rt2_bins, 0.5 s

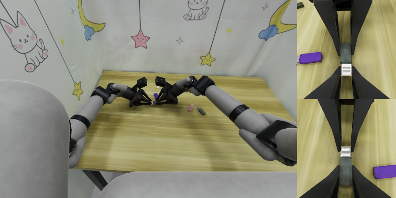R 560 12 27, -3 72 -69, 100 2 -2, 18. L 559 56 27, -1 -86 -51, -100 2 -1, 15. Base. Camera 65 61 555, 70 0 -72, 0 -100 0

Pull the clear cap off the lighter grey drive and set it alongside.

0 131 124 120 127 128 126 255 130 135 119 128 128 128 255 128 128 128
